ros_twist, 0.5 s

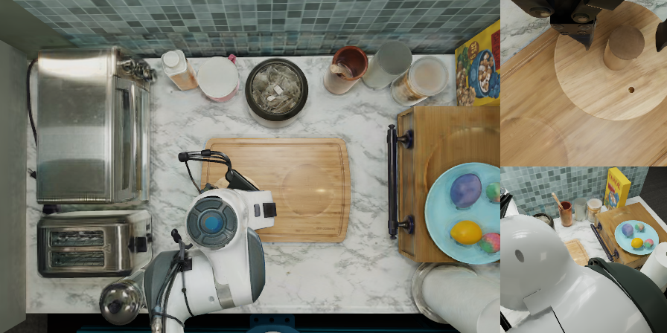R 449 95 207, 0 0 -100, 65 76 0, 51. Camera 507 22 1051, 4 4 -100, -1 -100 -4

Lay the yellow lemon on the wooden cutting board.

twist: {linear: {x: -0.034, y: -0.248, z: 0.016}, angular: {x: 0.00, y: 0.00, z: -0.35}}
gripper: {position: 0.079}
